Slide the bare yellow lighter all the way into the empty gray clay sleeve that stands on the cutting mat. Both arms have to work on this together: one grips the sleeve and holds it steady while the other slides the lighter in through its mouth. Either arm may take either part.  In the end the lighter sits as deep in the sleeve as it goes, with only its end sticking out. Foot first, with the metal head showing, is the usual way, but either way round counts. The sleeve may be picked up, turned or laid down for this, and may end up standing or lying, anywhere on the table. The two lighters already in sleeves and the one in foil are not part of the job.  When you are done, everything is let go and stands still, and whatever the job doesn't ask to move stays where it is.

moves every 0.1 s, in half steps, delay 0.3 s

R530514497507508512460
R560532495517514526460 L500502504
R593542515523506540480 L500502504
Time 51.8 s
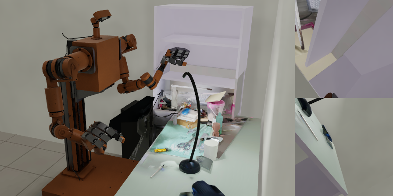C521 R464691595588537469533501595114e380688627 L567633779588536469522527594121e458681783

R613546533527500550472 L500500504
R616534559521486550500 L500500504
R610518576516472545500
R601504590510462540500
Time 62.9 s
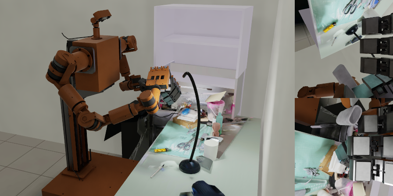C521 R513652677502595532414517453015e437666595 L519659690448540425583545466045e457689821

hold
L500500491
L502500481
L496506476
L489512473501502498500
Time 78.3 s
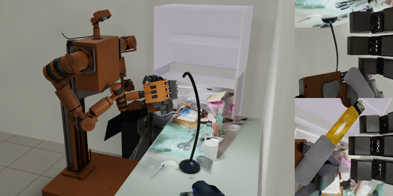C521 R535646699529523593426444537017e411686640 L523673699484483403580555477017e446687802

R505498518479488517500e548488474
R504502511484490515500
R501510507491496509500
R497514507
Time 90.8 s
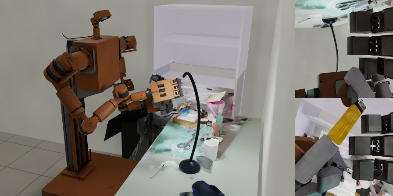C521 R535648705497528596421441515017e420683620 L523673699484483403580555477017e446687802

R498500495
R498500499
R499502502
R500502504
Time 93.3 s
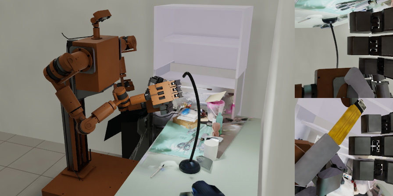C521 R535647704502519598418443512017e417685624 L523673699484483403580555477017e446687802

hold
hold
Re493502510
Re493502510
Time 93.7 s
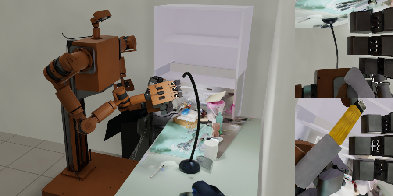C521 R535647704502519598418443512017e416685625 L523673699484483403580555477017e446687802

hold
hold
hold
R500502500501500498500
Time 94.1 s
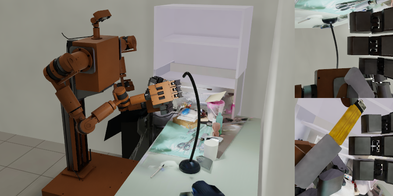C521 R535648704502519598418443512017e416685626 L523674699484483403580555477017e446687802

R501502498500500496500
R501500498500500496500
R499498497500500496500
R499498497500500496500
R500500500500500496500
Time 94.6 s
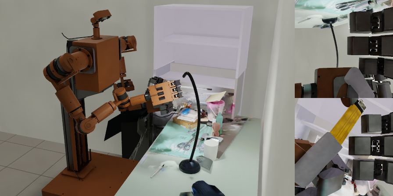C521 R535648704502518598418445512017e416685626 L523673699484483403580555477017e446687802

R500500500
R500500500500500496500
hold
Re491502509
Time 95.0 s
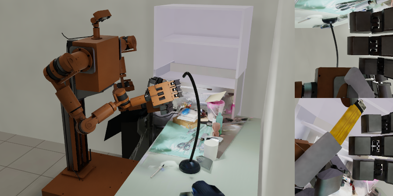C521 R534648704502518598416447512017e416685625 L523673699484483403580555477017e446687802

Re491504509
hold
hold
hold
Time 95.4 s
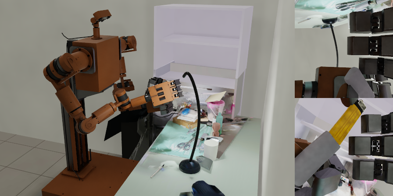C521 R535648704503518598415449512017e416685626 L523674699484483403580555478017e446687802

R498498499
R496496500501500503500
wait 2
R500504500504500502500
R501506498507500503500
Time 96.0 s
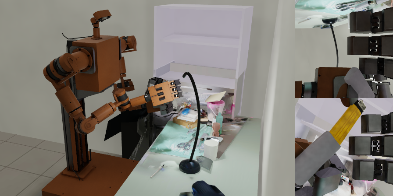C521 R534648704503518598415448512017e415685626 L523674699484483403580555477017e446687802

R500504496507502503500
R501502494508504502500
R501502494508502502500
R502502496505502503500
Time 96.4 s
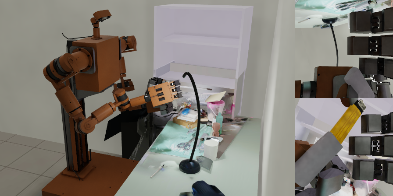C521 R534648704503515599416447511017e414686627 L523673699484483403580555477017e446687802

R501502498
hold
hold
hold
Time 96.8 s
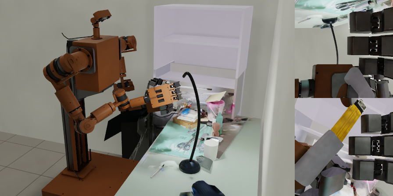C521 R534648703504511599417445509017e413686629 L523673699484483403580555477017e446687802

R500502496506502501500
R500504491510502502500
R500508491505502503500
R497510492503502504500
R496512494498500504500
R495512496494498504500
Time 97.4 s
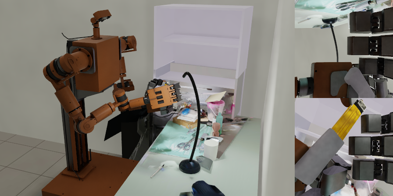C521 R534649702505506600418444508017e412686629 L523674699484483403580555477017e446687802

R495512496488496503500
R495512497483494503500
R495512497481492502500
R495512497482492500500
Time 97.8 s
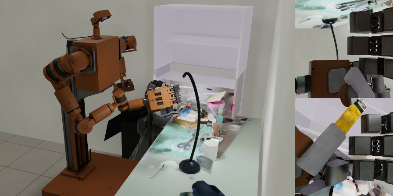C521 R534651701505508600419442509017e411687629 L523674699484483403580556478017e446687802

R495512497484492501500
R494512499484492501500
R496510500486494502500
R496508500488496501500
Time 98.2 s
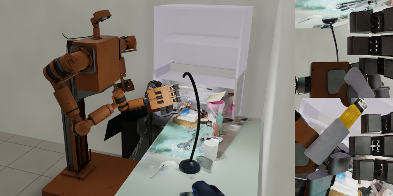C521 R532654701499521598419442512017e411686623 L523674699484483403580556478017e446687802

R497506501493498501500e498500495
R500506500496498500500
hold
hold
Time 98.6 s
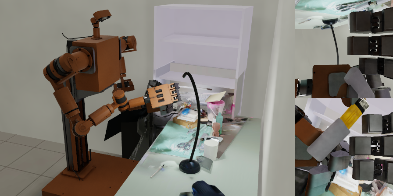C521 R531655700495531595419443514017e412685617 L523674699484483403580556478017e446687802

hold
hold
R500500500498502499526
R500500500498502499526
